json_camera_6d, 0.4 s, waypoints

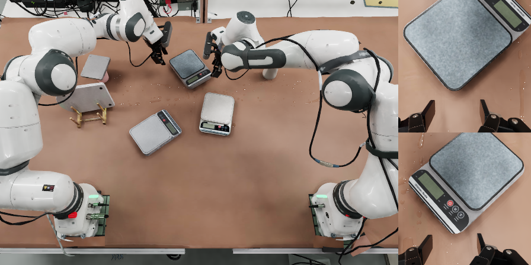R 70 -307 1162, -29 29 91, 14 -93 34, 65. L -175 -373 1196, 27 40 88, -14 91 -38, 65. Camera 1036, 0 -36 -93
{"right": {"position": [0.070, -0.307, 1.162], "rotation": [-0.947, -0.228, -0.228, 0.142, -0.930, 0.339], "gripper": 0.065}, "left": {"position": [-0.175, -0.373, 1.196], "rotation": [0.954, 0.021, -0.300, -0.140, 0.914, -0.380], "gripper": 0.065}}

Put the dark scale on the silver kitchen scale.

{"right": {"position": [0.079, -0.303, 1.167], "rotation": [-0.937, -0.272, -0.218, 0.185, -0.918, 0.350], "gripper": 0.065}, "left": {"position": [-0.170, -0.381, 1.199], "rotation": [0.948, 0.061, -0.313, -0.177, 0.917, -0.356], "gripper": 0.065}}
